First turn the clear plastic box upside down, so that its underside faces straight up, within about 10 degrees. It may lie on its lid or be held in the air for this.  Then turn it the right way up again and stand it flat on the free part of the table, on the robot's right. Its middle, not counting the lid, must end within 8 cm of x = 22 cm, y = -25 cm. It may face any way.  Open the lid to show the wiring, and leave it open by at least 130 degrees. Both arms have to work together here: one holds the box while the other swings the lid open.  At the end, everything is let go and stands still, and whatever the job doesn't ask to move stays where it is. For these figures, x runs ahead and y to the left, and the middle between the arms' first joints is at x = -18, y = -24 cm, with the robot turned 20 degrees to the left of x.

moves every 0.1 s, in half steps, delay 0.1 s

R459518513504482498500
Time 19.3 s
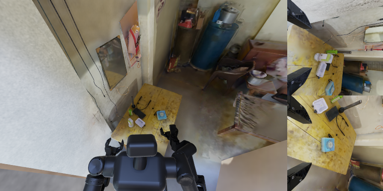C552 R552761365493559581600499509108e580743243 L436765342514531594599500485109e420707205

R417536524508464496500
R394556518505456494500
R391558518504456495500
R392552524507456495500
R398548526508456493500
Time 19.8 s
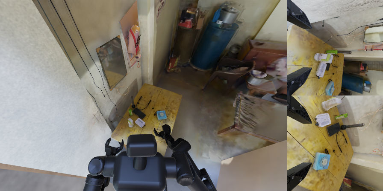C552 R529771372467552579590493542108e591739251 L436765342514531594599500485109e420707205

R396548525507456495500
R398546529509456495500
R402548527509458495500
R408552526508462493500
R424562522502478497500
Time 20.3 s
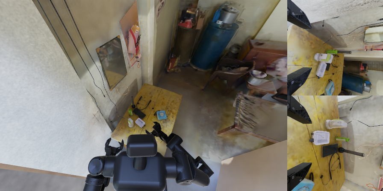C552 R504783378442549565568485572108e593741268 L436765342514531594599500485109e420707205

R435568518500494500500
R461546505
R483516499
hold
hold
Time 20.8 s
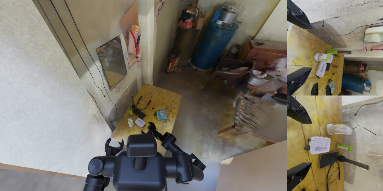C552 R496791380440550563566485574108e587745275 L436765342514531594599500485109e420707205

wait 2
R484512520
R469524539
R462530541
R466530537
R470534532500498500494
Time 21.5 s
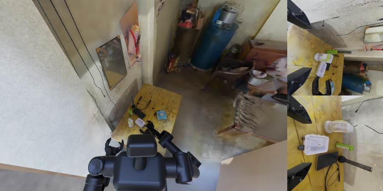C552 R490797388441549563566485574108e580748280 L436765342514531594599500485109e420707205

R471534530500498500494
R480524522500500500485
R486512512500500500487
R493504505500500500460
R499502502500500500462
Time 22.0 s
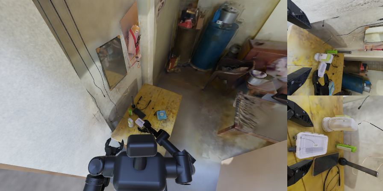C552 R485802393440549563566485574087e575750285 L436765342514531594599500485109e420707205

R500500500500500500472
R500500500500500500489
R500500500500500500490
R500500500500500500490
R500500500500500500490
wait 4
R501482498503498500490
R501466498504496498490
R503442492518488494490
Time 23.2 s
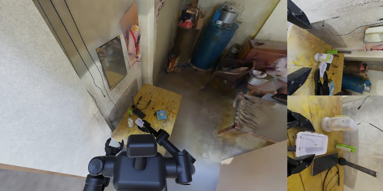C552 R485800392440549563565484575069e577749285 L436765342514531594599500485109e420707205

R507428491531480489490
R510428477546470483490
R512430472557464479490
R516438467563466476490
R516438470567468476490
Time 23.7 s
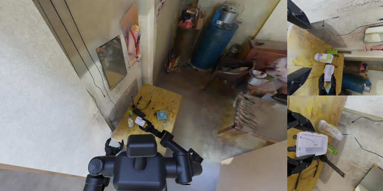C552 R487780388430530564540442571065e589742284 L436765342514531594599500485109e420707205

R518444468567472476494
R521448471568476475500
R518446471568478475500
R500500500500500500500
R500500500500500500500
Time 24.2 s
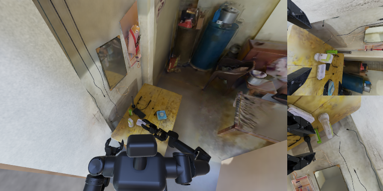C552 R491769383422513562519411543059e598735285 L436765342514531594599500485109e420707205

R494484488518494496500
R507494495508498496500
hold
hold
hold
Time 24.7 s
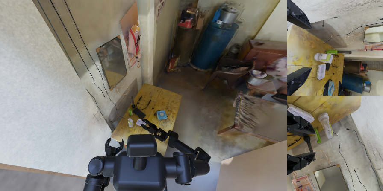C552 R489767381421510561516408536059e598735285 L436765342514531594599500485109e420707205

hold
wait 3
R512518504478500503540
R524536509454502507540
R532538515448504507540
R532538515448506507522
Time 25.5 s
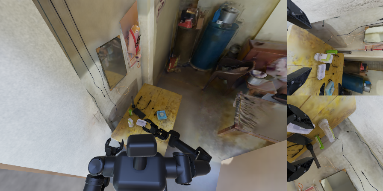C552 R493773382421523557520423560098e599734285 L436765342514531594599500485109e420707205

R533538516448506507510
R532538515448506507500
R532538518447506506500
R530536516447504506500
R528532520448504507500
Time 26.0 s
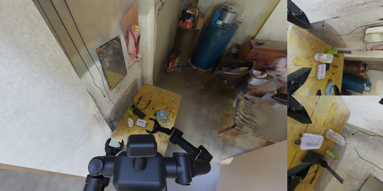C552 R501785383421544542527463589109e600733287 L436765342514531594599500485109e420707205

R529534521448506507500
R518516516472504506500
R507500513
R499498504
hold
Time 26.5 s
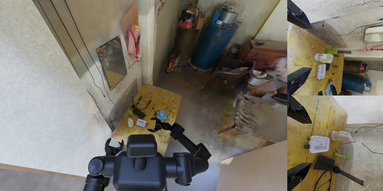C552 R504790385420550533530485594109e598733291 L436765342514531594599500485109e420707205

R498498503
hold
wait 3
R478518508
R456536516500502500500
R445544515
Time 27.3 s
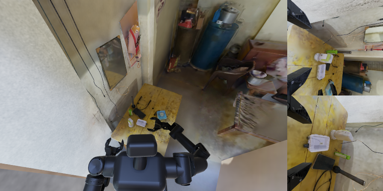C552 R500793388420549534531485594109e594735293 L436765342514531594599500485109e420707205

R449542516
R456540516498500499494
R458538515500500500494
R469524511500500500485
R481516505498500499487
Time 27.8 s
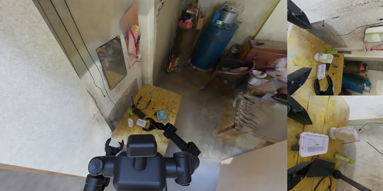C552 R490802392420549534531485594101e584741297 L436765342514531594599500485109e420707205

R492506504500500500460
R497504500500500500462
R500504497500500500472
R500502497500500500489
R500502497500500500490
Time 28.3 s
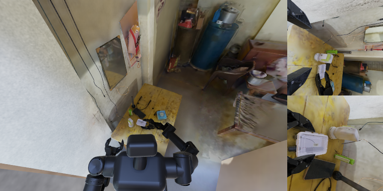C552 R489802392420549535532485594069e583741298 L436765342514531594599500485109e420707205

R500502497500500500490
R500502497
R500502497
R500502497
R500502497
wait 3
R501484498501498498490
R502468497504496498490
R502440494520492501490
R505424494534486502490
R510424485552480503490
R513428480562478503490
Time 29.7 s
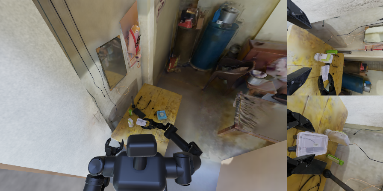C552 R489788390416541537522463590069e589739295 L436765342514531594599500485109e420707205

R515436474566480501490
R517438475570482499490
R515436474571484497490
R517436478572488496490
R516436480574490497490
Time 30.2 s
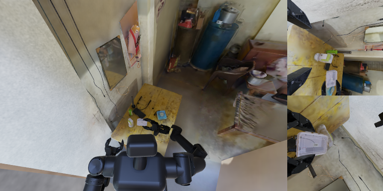C552 R492772382410517541507415552069e595736291 L436765342514531594599500485109e420707205

R513434477574492497490
R514434476573496494490
R513432474575500496490
R513436474576502494490
R512438472575504493490
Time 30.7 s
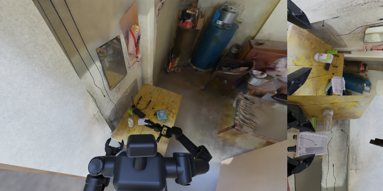C552 R495756375409493541501401485069e599733286 L436765342514531594599500485109e420707205

R514438473573508491490
R512442472573512491490
R511444470575516493490
R512446469572518493490
R511448470570520492490
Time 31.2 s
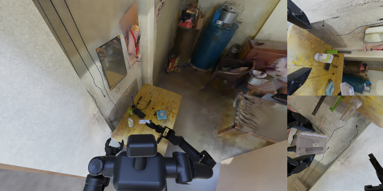C552 R498742368412474540487433427069e601734276 L436765342514531594599500485109e420707205

R512448472571522490490
R512448472570528492490
R513450474570530492490
R513460477562530493490
R515464484556530493490
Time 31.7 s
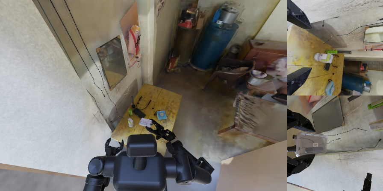C552 R501730359418457537462492408069e596738268 L436765342514531594599500485109e420707205

R513472487542526495490
R512478494532522498490
R508488499517512498490
R506494505504506501490
R505496504
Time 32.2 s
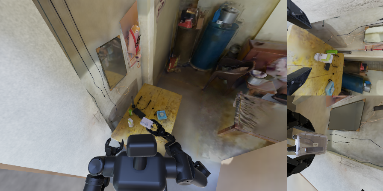C552 R502727357422451538450514415069e591742265 L436765342514531594599500485109e420707205

R503494502
R502494504
R502494504
R502494504
R503494502
R503494502
R502496501
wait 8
R504508501488492503490
R509514502475484503490
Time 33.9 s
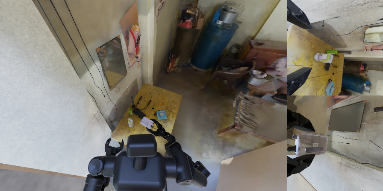C552 R503726358422450539450511414069e593741265 L436765342514531594599500485109e419707205

R512526501461476505490 Le451492510
R514530501451472507490 Le436490513
R516540500440470508490 L507504498
R518544499431468509490 L502504497
R520546498429470510490 Le460492512
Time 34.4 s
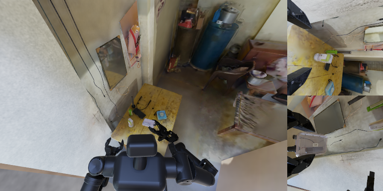C552 R508735359417463541473463411069e603731267 L436765342514531594599500485109e411706207

R521544499431472509490 Le453490514
R521546499430476511490 L507502498
R523548503429480510490 L502502497
R523550503427484509490
R526550505427486509490 Le481496508
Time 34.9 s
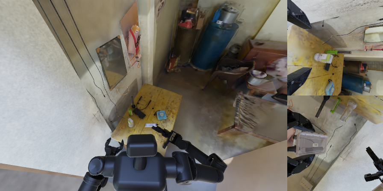C552 R513747360412481543495413451069e612720272 L436765342514531594599500485109e406705209

R528552504427490509490 Le478496508
R528554507427494509490 L504502498
R526556505427496509490 L542512508493518505460
R528556507427500509490 L579520519487536510460
R529558508427504506490 L597512528487544513460
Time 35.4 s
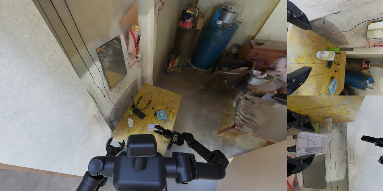C552 R519761362410503544506402518069e614715276 L443768343524537589596503473092e399708215

R529560505427506506490 L596510530489542511460
R529560502428510507490 L598510531489542511460
R529562502427512506490 L596510533490544513460
R527564501428516504490 L595510537490544513460
R528564504429520503490 L591514539490544513463
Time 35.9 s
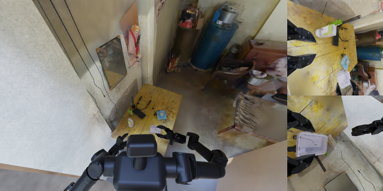C552 R526776364414528543516435574069e614715277 L467775348550554568578506438026e388725238

R522564497432520502490 L589514545493540509475
R521564496435522502490 L584520549494534511489
R518566496448520502490 L581526549493530509500
R512564497460516502490 L582528552494528508500
R507556501476510501490 L577534554494528508500
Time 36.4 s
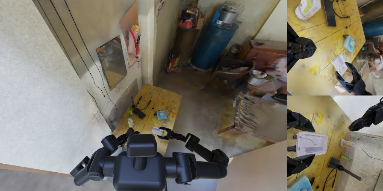C552 R532794364421548538533481593069e615714276 L487783358562564546556505417000e390741272

R503544502490506500490 L573538553494528508500
R503534502 L569540555494526508500
R503526500 L570542553493526509500
R501518498 L572542554493526509500
R501514498 L571542556493526509500
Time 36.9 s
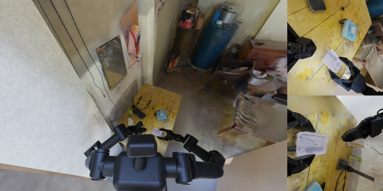C552 R532802364422550538535485592069e612719277 L506794369566571525534501406000e401744299

R501508498500500500526 L540524537496516505500
R501506498498500499526 L512506517
R501504498498500499522
R501502498500500500509
hold
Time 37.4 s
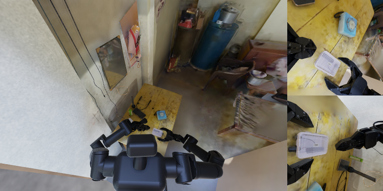C552 R532802364422550538535485592094e612719277 L511797374566573519527500404000e408743310

hold
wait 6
R526500493489500494500 L512512501
R551502484479500488500 L523522503
R567498486477500487500 L532528502
R564494490477500487500 L532528505
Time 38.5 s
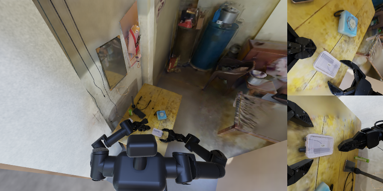C552 R540804360425559531535495594094e614715277 L514800375566573519527500404000e410744310

R546498500486500489476 L520516503
R524496514495500493476 L510504500
R509498512498500499460
R503496510500502500460
R499496504500500500460
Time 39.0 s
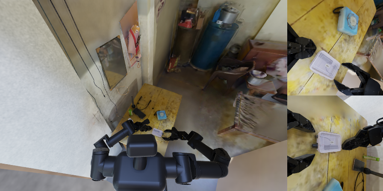C552 R547805361429565526535500594053e616710278 L516803375566573519527500404000e413744311

R499494504502500501460
R501494506502500501461
R502498504500500500473
R500498503500500500487
R500498503500500500487
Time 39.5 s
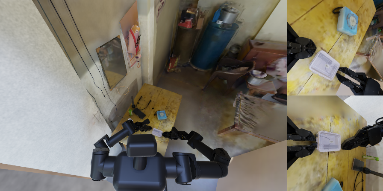C552 R547804361428564526534500594014e616710278 L517802375566573519527500404000e413745311

R500498503500500500487
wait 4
L504500498
L508500496
L512500494
L513500493
L513502493
L511502493
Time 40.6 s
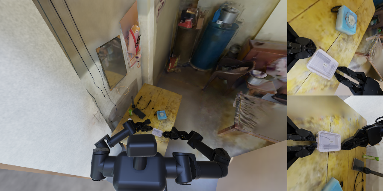C552 R547804361428565526535500594014e616710278 L519802375566573519528501404000e415745311

L515500491
L500500500500500500500
L500500500
hold
hold
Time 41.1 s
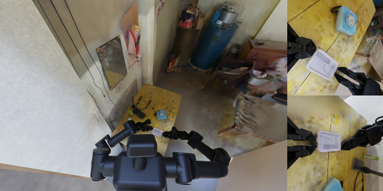C552 R547804361428565526535500594014e616710278 L519803375565573520528501404000e415745311

hold
L499492494
R498502499 L498482493
L497476490
L499474489
L501476486
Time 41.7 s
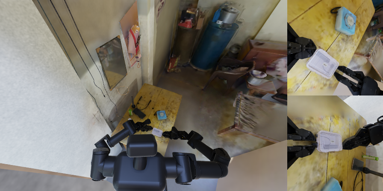C552 R547804361428564526534500594014e616711278 L518799374565573520528501404000e414745310

L501476483
L500480474
L499482469
L499486463
L498488458
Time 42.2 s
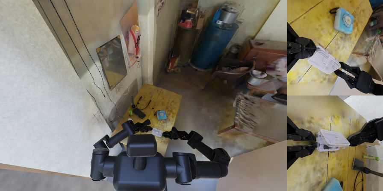C552 R547804361428564526535500594014e616711278 L517794369565573521529502404000e412745308

L498492450
L498496445
L496502443
L490508449
L487514459
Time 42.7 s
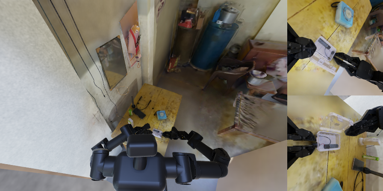C552 R547804361428564526534500594014e616711278 L516793357566573520528501404000e408747302

L488516467
L484484485501494493500
L478454498504488485500
L476438511506482482500
L475440509506482482500
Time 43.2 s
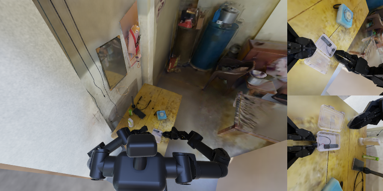C552 R547804361428564526534500594014e616711278 L512787355570567526535501406000e404748293

L485464503504490488500
L491490498
L497502498
hold
hold
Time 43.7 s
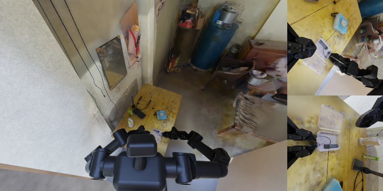C552 R547804361428564526534500594014e616711278 L510782355572562530539501408000e401748287

hold
R500500500500500500515
R500500500500500500515
R500500500500500500513
R500500500500500500505
hold
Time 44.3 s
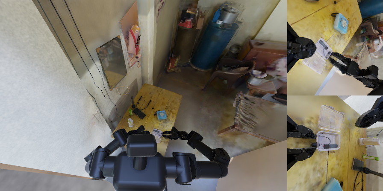C552 R547804361428564526534500594028e617710277 L510783355572563530539500408000e401748287

hold
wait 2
R514486496502508501515
R525474491502514504515
R534470486500514503525
R532470485500514503518
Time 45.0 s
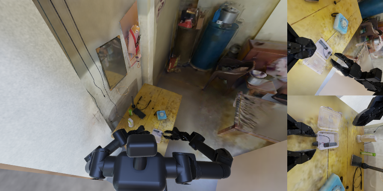C552 R551800360429562533542500591044e619704276 L510783355572563530539500408000e401748287

R531468486502516504525
R532470485502516504518
R520486488500508500512
R507500491
R498502496
